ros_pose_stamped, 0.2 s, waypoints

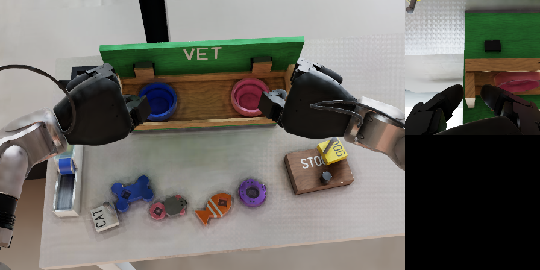R 372 -112 227, 73 -2 -68, 4 100 1, 21, tips -11 69 127, -12 98 125, -47 42 59. L 383 157 229, 73 -3 -68, -4 -100 1, 21, tips 6 69 124, 7 98 130, 45 42 55. Camera 51 56 776, 43 -4 -90, -10 -100 0
right_pose: {position: {x: 0.3717, y: -0.1119, z: 0.2274}, orientation: {x: 0.023, y: 0.917, z: -0.004, w: 0.397}}
right_gripper: {position: 0.0207}
right_thumb: {thumb_x: -0.0111, thumb_y: 0.0691, thumb_z: 0.1272}
right_index: {index_x: -0.0117, index_y: 0.0982, index_z: 0.1251}
right_middle: {middle_x: -0.0475, middle_y: 0.0421, middle_z: 0.0592}
left_pose: {position: {x: 0.3834, y: 0.1567, z: 0.2291}, orientation: {x: 0.917, y: -0.016, z: 0.398, w: 0.010}}
left_gripper: {position: 0.0215}
left_thumb: {thumb_x: 0.0060, thumb_y: 0.0691, thumb_z: 0.1237}
left_index: {index_x: 0.0070, index_y: 0.0977, index_z: 0.1299}
left_middle: {middle_x: 0.0451, middle_y: 0.0418, middle_z: 0.0555}

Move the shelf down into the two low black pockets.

right_pose: {position: {x: 0.3722, y: -0.1116, z: 0.2257}, orientation: {x: 0.023, y: 0.919, z: -0.003, w: 0.394}}
right_gripper: {position: 0.0000}
right_thumb: {thumb_x: -0.0101, thumb_y: 0.0755, thumb_z: 0.1252}
right_index: {index_x: -0.0102, index_y: 0.0932, index_z: 0.1235}
right_middle: {middle_x: -0.0475, middle_y: 0.0421, middle_z: 0.0591}
left_pose: {position: {x: 0.3833, y: 0.1558, z: 0.2271}, orientation: {x: 0.919, y: -0.021, z: 0.395, w: 0.008}}
left_gripper: {position: 0.0000}
left_thumb: {thumb_x: 0.0043, thumb_y: 0.0758, thumb_z: 0.1217}
left_index: {index_x: 0.0056, index_y: 0.0919, index_z: 0.1277}
